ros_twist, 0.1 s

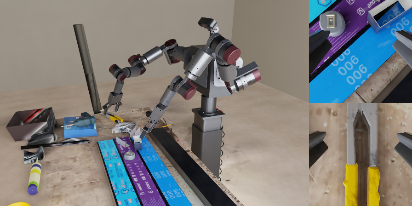R 531 -363 42, 16 -48 -86, -94 -33 1, 77. L 486 297 160, 34 -34 -88, -71 -71 0, 73. Camera 938 1678 865, -32 -88 -34, -94 34 0

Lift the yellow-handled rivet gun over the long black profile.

right_twist: {linear: {x: -0.007, y: 0.001, z: -0.036}, angular: {x: 0.00, y: 0.00, z: 0.00}}
right_gripper: {position: 0.078}
left_twist: {linear: {x: 0.000, y: 0.000, z: 0.000}, angular: {x: 0.00, y: 0.00, z: 0.00}}
left_gripper: {position: 0.074}
